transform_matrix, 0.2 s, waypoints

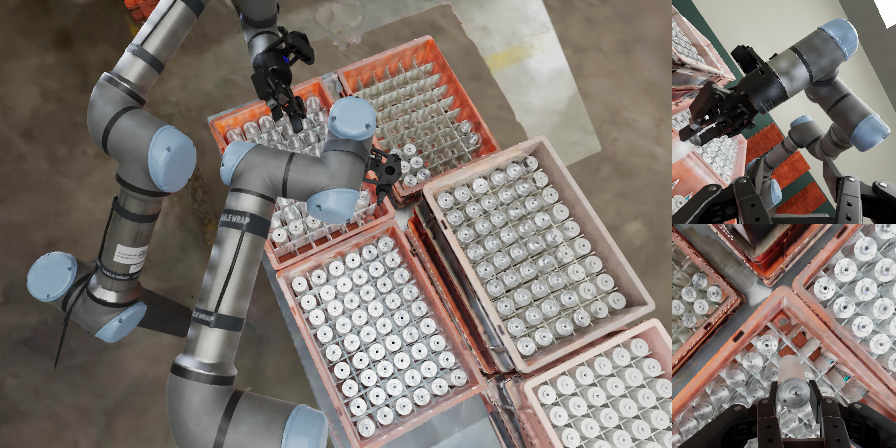R 631 8 303, 0 0 -100, -85 -52 0, 35. L 601 163 421, -39 -91 14, -45 32 83, 63. Camera 370 -273 1265, 19 24 -95, 78 -63 0
right matrix: 0.519 -0.855 -0.004 0.631 -0.855 -0.519 0.001 0.008 -0.003 0.003 -1.000 0.303; gripper: 0.035
left matrix: 0.804 -0.452 -0.386 0.601 -0.259 0.319 -0.912 0.163 0.535 0.833 0.140 0.421; gripper: 0.063

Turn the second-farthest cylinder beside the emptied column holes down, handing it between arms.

right matrix: 0.519 -0.855 -0.004 0.630 -0.855 -0.519 -0.002 0.009 0.000 0.004 -1.000 0.297; gripper: 0.000
left matrix: 0.803 -0.453 -0.386 0.601 -0.259 0.319 -0.912 0.163 0.536 0.832 0.139 0.421; gripper: 0.062
